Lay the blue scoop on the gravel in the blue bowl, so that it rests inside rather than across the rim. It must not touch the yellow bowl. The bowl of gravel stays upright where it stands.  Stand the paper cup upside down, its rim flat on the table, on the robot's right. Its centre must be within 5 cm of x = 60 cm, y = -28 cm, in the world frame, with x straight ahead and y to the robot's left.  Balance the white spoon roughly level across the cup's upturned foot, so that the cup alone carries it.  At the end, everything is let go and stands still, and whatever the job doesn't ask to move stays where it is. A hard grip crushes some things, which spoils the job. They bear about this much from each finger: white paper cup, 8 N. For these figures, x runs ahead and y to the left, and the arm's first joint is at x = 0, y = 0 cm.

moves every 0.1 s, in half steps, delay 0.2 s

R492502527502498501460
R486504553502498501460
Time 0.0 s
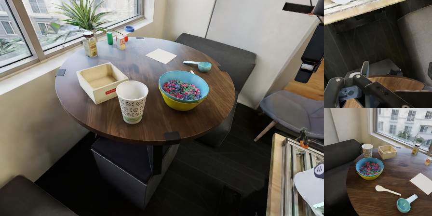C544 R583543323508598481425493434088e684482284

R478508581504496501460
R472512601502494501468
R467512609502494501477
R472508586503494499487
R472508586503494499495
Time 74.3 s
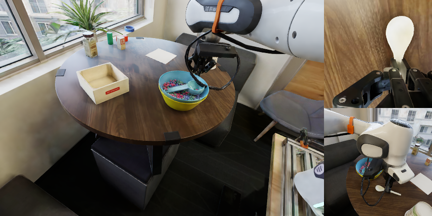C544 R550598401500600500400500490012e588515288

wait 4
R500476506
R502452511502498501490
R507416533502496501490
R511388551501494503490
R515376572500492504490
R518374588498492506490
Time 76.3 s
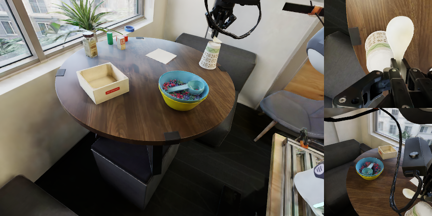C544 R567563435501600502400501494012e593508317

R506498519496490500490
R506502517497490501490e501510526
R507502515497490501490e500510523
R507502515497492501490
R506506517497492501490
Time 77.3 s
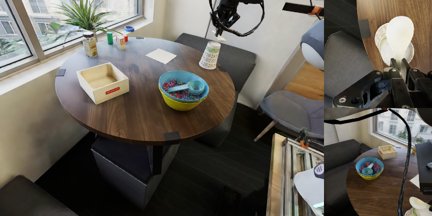C544 R573563440501600500400501494012e594509323

R491502507499492502490
R491502507499492502490
R491502507499494502490
R495502509
R498504506
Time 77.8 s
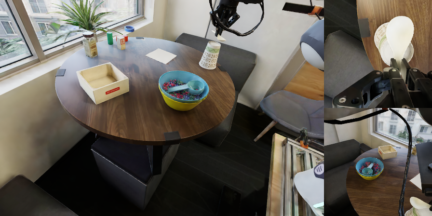C544 R572563440500600500400500492012e594509324

R500504504
hold
hold
hold
R501496498
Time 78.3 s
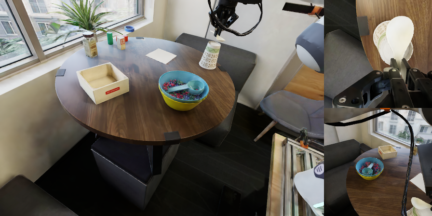C544 R572564441500600500400500491012e594510325

R501496498
R501496498
R501496498
R501496498
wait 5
R497510497
R497518497
R497518497
R499524497
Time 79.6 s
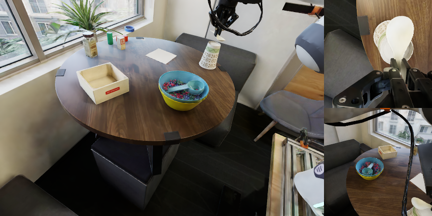C544 R572563442500600500400500491012e594510325

R501530498
R501534498
R500534500
R501534503
R500532504
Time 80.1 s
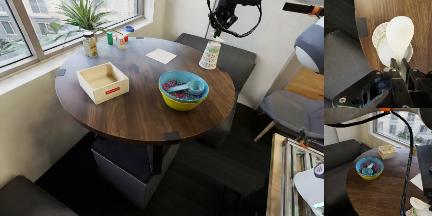C544 R572565441500600499400500491012e593511325

R502526507
R502522507
R501518509
R501516509
R501516509
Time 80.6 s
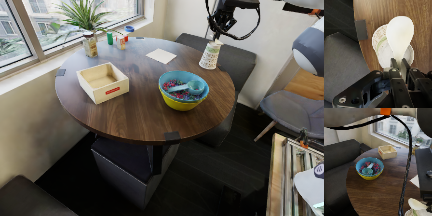C544 R572568440500600498400500491012e593512324

R501516509
R502514505
R501510503
R502504501
hold
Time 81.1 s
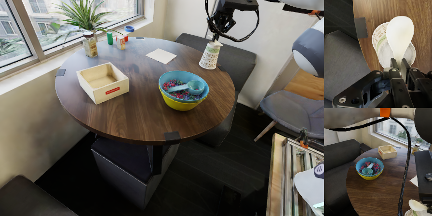C544 R572569441500600500400500491012e592512324

hold
hold
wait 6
R500498500500500500524
R500498500500500500524
R500498500500500500524
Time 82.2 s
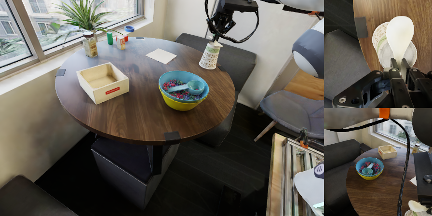C544 R572570441500600500400500491012e592512323

R500498500500500500515
R500498500498500499506
hold
hold
hold
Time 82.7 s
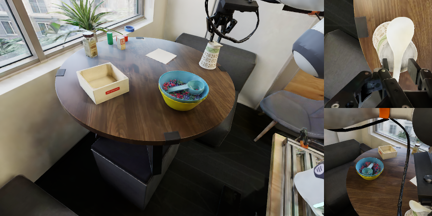C544 R572570441500600500400500491036e592512323

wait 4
R500492500
R500484500
R496460499
R495438496
R478422490
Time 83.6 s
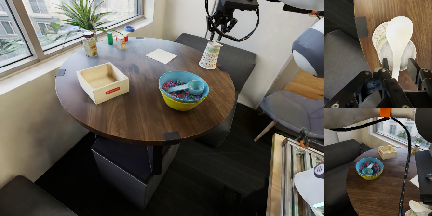C544 R572568441500600500400500490035e592512324

R462414481
R454422476
R454432476
R470454482
R486474491
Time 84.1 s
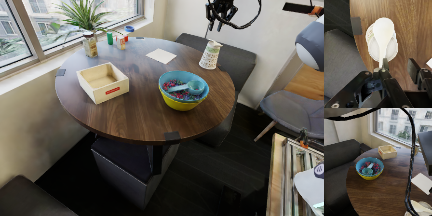C544 R566556439499600500401499489035e594510326

R499488497
R504494500
R503496499
R499498497
R495500496
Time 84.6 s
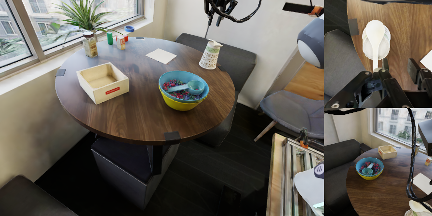C544 R563552438501600500400501490035e595509327

R495500496
R497500497
hold
hold
hold
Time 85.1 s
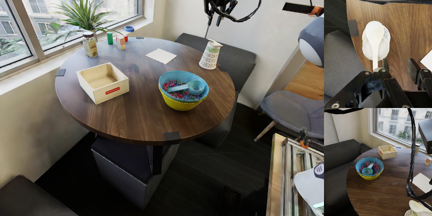C544 R563552438501600499400501491035e596509327

hold
hold
hold
hold
hold
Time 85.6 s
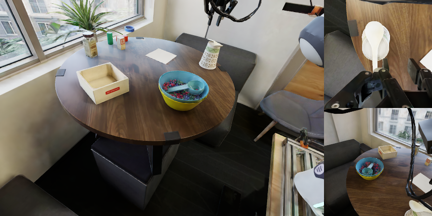C544 R563552438501600499400501491035e596508327

hold
hold
hold
hold
hold
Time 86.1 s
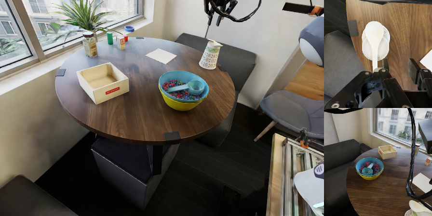C544 R563552438501600499400501491035e596508327

hold
hold
hold
hold
hold
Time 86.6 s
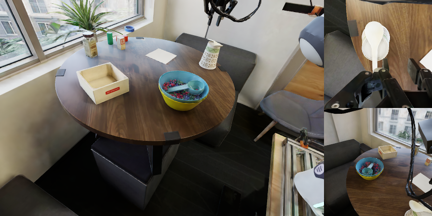C544 R563552438501600499400501491035e596508327

done
